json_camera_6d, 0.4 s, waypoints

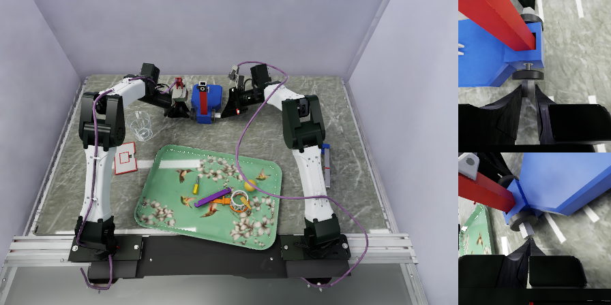R -22 -149 1078, -89 15 43, 39 -22 89, 0. L -160 -152 1080, 86 23 46, -5 93 -37, 18. Camera 878, 1 -53 -85
{"right": {"position": [-0.022, -0.149, 1.078], "rotation": [-0.224, -0.965, -0.137, 0.392, -0.218, 0.894], "gripper": 0.000}, "left": {"position": [-0.160, -0.152, 1.080], "rotation": [0.511, -0.297, -0.806, -0.052, 0.926, -0.375], "gripper": 0.018}}

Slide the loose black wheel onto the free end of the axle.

{"right": {"position": [-0.022, -0.149, 1.078], "rotation": [-0.224, -0.965, -0.136, 0.392, -0.217, 0.894], "gripper": 0.000}, "left": {"position": [-0.159, -0.152, 1.080], "rotation": [0.511, -0.295, -0.807, -0.057, 0.925, -0.375], "gripper": 0.004}}
